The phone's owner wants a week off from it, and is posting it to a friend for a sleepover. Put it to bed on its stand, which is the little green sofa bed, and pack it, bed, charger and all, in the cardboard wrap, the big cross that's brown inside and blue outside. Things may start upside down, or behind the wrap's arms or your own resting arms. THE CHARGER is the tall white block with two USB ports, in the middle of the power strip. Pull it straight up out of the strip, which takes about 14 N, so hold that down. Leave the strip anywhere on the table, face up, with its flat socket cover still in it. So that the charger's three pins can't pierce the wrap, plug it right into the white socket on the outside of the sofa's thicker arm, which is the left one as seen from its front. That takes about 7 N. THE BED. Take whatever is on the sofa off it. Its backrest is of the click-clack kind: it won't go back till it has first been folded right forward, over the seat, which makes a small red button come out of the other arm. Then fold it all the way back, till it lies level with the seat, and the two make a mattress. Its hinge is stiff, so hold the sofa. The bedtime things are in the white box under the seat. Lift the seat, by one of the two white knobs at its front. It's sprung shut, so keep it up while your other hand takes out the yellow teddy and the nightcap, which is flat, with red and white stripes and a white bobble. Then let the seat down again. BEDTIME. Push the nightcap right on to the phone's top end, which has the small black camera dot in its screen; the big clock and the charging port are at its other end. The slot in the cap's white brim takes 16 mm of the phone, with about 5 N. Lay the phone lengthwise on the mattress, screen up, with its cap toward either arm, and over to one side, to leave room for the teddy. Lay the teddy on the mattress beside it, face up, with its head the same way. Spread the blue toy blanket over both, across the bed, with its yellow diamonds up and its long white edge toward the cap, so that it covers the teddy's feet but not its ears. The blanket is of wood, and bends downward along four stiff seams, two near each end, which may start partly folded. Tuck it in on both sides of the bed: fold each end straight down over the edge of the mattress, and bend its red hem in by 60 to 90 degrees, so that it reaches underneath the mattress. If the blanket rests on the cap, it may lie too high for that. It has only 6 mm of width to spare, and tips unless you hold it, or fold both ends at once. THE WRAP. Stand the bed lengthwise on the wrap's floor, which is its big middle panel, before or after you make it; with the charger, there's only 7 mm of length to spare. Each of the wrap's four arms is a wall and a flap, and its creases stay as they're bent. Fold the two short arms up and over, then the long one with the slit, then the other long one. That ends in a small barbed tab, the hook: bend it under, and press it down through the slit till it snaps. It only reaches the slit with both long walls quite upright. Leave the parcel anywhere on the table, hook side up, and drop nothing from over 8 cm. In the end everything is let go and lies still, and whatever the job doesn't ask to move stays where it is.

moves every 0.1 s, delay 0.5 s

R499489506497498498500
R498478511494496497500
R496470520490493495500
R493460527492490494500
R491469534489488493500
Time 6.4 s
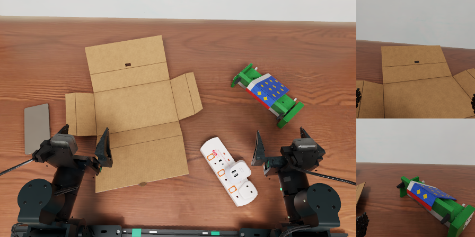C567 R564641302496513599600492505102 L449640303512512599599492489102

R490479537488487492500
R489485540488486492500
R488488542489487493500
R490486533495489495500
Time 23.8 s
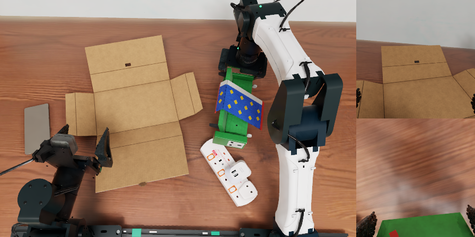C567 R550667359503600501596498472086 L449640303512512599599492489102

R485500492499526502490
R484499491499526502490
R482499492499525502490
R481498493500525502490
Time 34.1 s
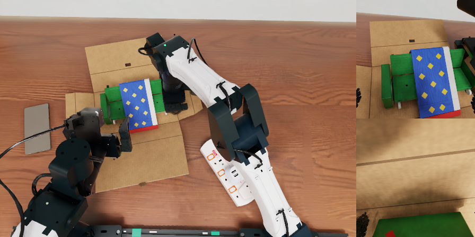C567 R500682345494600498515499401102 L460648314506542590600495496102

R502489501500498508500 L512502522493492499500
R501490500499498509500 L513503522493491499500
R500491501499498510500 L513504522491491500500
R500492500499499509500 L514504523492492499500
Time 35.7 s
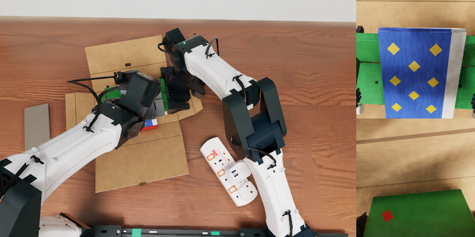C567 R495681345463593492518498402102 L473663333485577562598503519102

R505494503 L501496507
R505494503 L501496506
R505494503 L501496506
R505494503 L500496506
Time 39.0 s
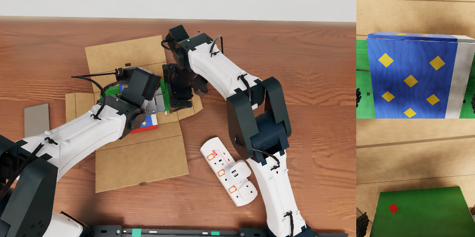C567 R497679346462592493518500402102 L473667338485578561598502522102

R501503500 L498507504
R501503500 L498504503
R501503500 L498502502
R501503500 L499501502
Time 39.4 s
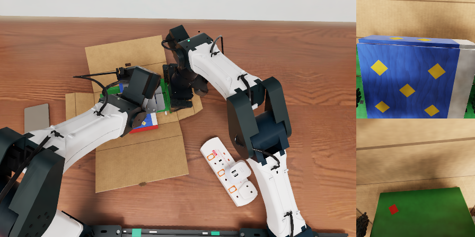C567 R497679346462592493518500402102 L473668340485577562598501522102

R501503500 L499502501
R501503500 L499502501
R501503500 L499501501
R501503500 L499501501
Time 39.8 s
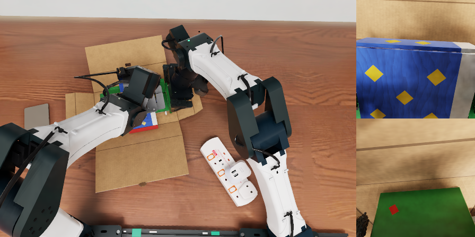C567 R497679346462592493518500402102 L472670341485578561598501522102

R501502500 L499501501
R500502500 L499501501
R500502500 L499501501
R500502500 L499501501
R500502500 L498501501
R500502500
R500502500
hold
R500502500
R500502500
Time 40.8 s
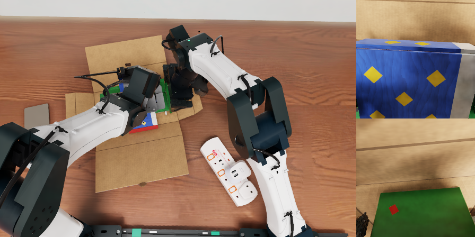C567 R497679346462592493518500402102 L472670341485578561598502521102

R500502500
hold
R500502500
R500502500
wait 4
R500502500499500500460 L500501500500500499474
R500501500500500500460 L500501500500500499474
R500501500500500500460 L500501499499500500486
R500502500500500500460 L500501499499500500486
R500502500500500500460 L500501499499500500486
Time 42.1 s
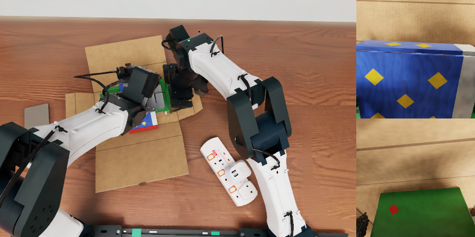C567 R497679346462592493518500402102 L472670342485578561598502521102

hold
hold
hold
hold
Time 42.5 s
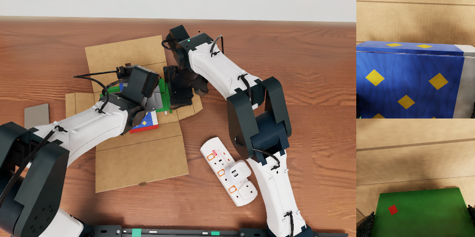C567 R497679346462592493518500402087 L472670342486577562598501521091

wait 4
L500487500501500499490
L500474500
L500466502503500499490
L501459505506500498490
L492447511506499497490
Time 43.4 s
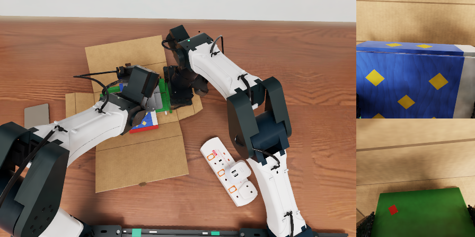C567 R497679346462592493518500402087 L472670342486578561598502521091

L482437516504499497490
L473441522503498497490
L471450524502499497490
L474465519500500498490
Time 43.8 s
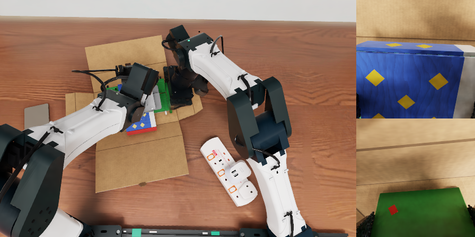C567 R497679346462592493518500402087 L471667340485581557598504521091

L473474519500501498490
L472482521499502498490
L468486521498502499490
L467489521498502499490
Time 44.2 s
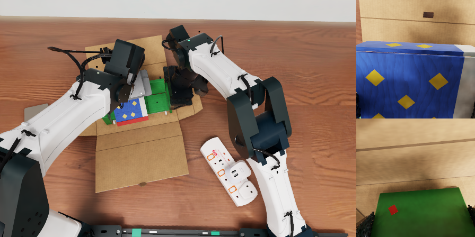C567 R497679346462592493518500402087 L462653345483583553597503526091

L467490522499502499490
L467492522499502499490
L467495522499502499490
L467497522499502499490
